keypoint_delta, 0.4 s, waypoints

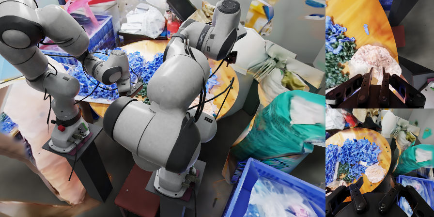R 252 512 811, 16 87 47, 93 2 -36, 88. L -212 838 864, 0 100 -1, -53 -1 -85, 33. Camera 920, 0 71 71, 100 0 0

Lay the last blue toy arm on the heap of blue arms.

L580470480504500493496500507
